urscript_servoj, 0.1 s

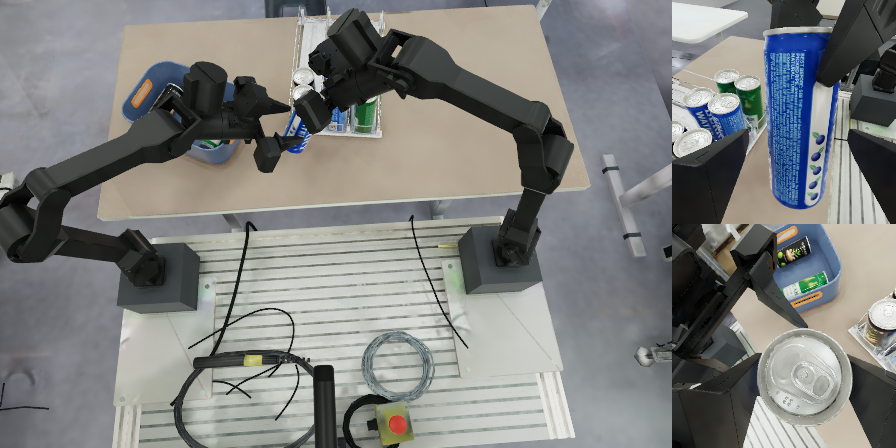R joints 58 104 108 -48 -11 18, 231 26 273, 21 70 -69, 75 -57 -35, 48. L joints -49 75 58 -11 22 10, 220 64 235, 25 -86 -45, -96 -29 3, 72. Camera -251 4 929, 35 -2 -94, -6 -100 0
servoj([1.0114, 1.8113, 1.8773, -0.8420, -0.1988, 0.3161]) # right
rq_move(114) # right
servoj([-0.8469, 1.3173, 1.0082, -0.1935, 0.3895, 0.1790]) # left
rq_move(41) # left

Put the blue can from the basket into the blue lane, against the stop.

rq_move(245) # right
servoj([-0.8435, 1.2892, 1.0119, -0.2255, 0.3869, 0.1777]) # left
rq_move(40) # left
